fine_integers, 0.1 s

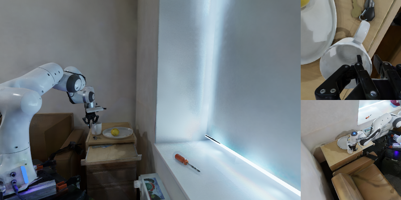R 650 426 117, 5 -3 -100, -96 28 -6, 31. Camera -208 -849 550, 79 60 -13, 61 -79 2
64990,42575,11728,-18685,24925,-822,3087

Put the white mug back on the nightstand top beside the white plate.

64909,42747,12414,-18729,24848,-729,3043
